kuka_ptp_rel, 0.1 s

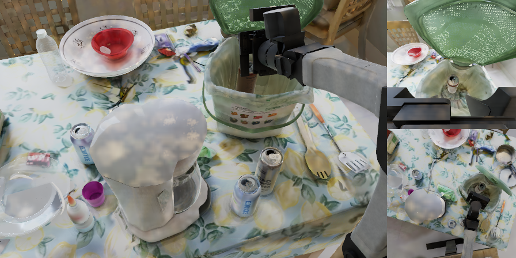R joints -22 101 75 -8 11 6, 450 -206 267, 70 -47 -54, -56 -83 1, 74. Camera 79 373 866, 45 -43 -79, -69 -72 0

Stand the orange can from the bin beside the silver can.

PTP_REL {A1 -0.25, A2 0.64, A3 0.32, A4 0.39, A5 -0.35, A6 -0.17}
GRIP(73.5)
